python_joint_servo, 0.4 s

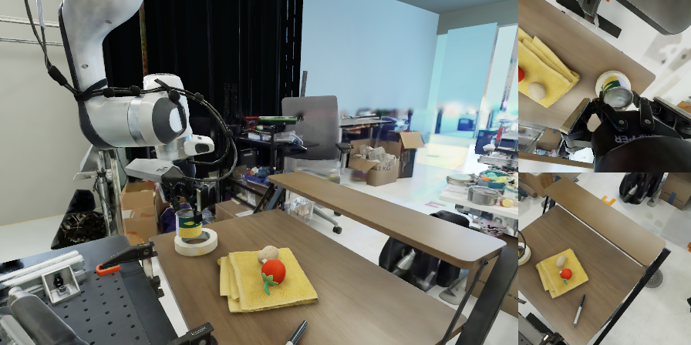R joints 17 31 9 -133 -27 172 22, 470 273 92, 13 8 -99, -48 88 1, 65. Camera 255 -410 391, 52 82 -25, 85 -53 0
arm.servo_j([0.298, 0.545, 0.150, -2.316, -0.467, 3.000, 0.391])
arm.gripper.move(0.065)

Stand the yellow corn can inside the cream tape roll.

arm.servo_j([0.334, 0.617, 0.118, -2.236, -0.483, 3.011, 0.397])
arm.gripper.move(0.025)
